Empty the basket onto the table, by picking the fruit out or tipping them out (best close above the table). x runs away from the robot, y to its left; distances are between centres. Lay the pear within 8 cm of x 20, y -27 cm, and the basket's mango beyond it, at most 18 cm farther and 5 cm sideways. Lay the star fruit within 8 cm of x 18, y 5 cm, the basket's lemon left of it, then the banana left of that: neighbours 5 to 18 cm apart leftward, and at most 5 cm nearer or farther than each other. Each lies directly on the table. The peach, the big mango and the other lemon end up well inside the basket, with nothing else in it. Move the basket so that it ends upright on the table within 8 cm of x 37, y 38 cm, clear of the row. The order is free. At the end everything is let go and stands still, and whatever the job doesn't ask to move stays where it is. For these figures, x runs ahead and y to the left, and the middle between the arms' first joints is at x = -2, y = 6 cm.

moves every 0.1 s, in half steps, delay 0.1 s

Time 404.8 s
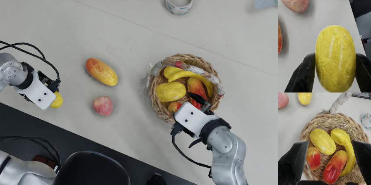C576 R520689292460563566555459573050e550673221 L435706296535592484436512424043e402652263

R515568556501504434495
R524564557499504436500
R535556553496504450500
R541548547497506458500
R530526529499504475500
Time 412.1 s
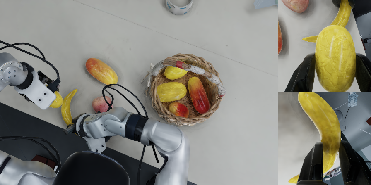C576 R444723279442581509434460436016e511668263 L435706296535592484436512424043e402652263

R493518503501492497490
R501512502
R504508500497500499520
R504506499497502499520
R504506499497502499515
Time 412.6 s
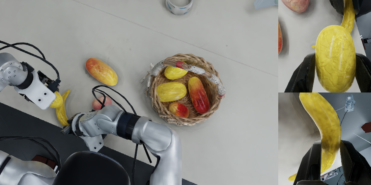C576 R442724280443582508436462433033e507668263 L435706296535592484436512424043e402652263

R501506497
R501506497
R502506499
R501504497
R501504497
R501506497
R503506497
R503506497
R501506497
R501504497
R501506497
R503506497
R516484498491508504500
R530464499485514506500
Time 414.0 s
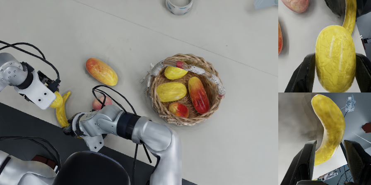C576 R443724281443582509436462433035e510667263 L435706296535592484436512424043e402652263

R550442496472526511500
R557432492463532516500
R573430496458544518500
R577430495452550520500
R579434500452558520500
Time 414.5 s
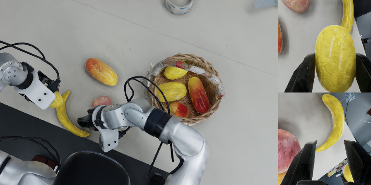C576 R461711284439579510424445464035e525662259 L435706296535592484436512424043e402652263

R578438503452560520500
R575444506456564521500
R574446510460566519500
R569452513463568520509
R567456513467570519509
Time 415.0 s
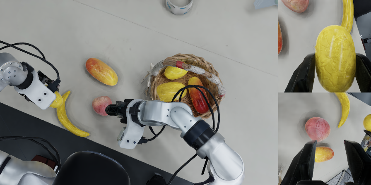C576 R481699288437575520427434520039e541658247 L435706296535592484436512424043e402652263

R567462513468572518511
R567466513470572518507
R566474516472572517509
R566480516474572516506
R566488516478574515509
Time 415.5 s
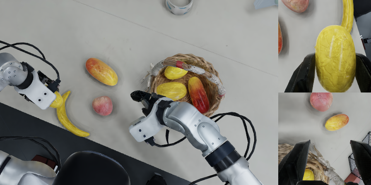C576 R497692292447574540458435563054e548654236 L435706296535592484436512424043e402652263

R568494515477576513507
R568502515479576512505
R571508514480578510500
R571518514482578509500
R571528512481580507500
